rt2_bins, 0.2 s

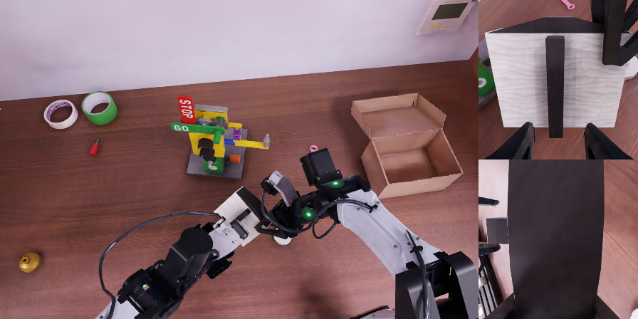R 249 -62 127, 0 76 -65, 61 -51 -60, 36. L 234 24 142, 61 -52 -60, -76 -58 -28, 34. Camera -1 1 919, 47 -3 -88, -9 -100 -2

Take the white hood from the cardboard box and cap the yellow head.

0 128 128 128 128 128 128 255 127 128 128 128 128 128 162
